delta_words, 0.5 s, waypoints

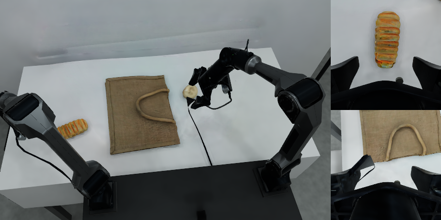R 106 835 622, -48 88 0, -2 -2 100, 99. L -457 967 570, 31 93 17, 52 -2 -86, 98. Camera 1070, 0 83 55, 100 0 0

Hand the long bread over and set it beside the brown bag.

R right 0 open 1 L left 1 up 7 tipaway 0 open 1
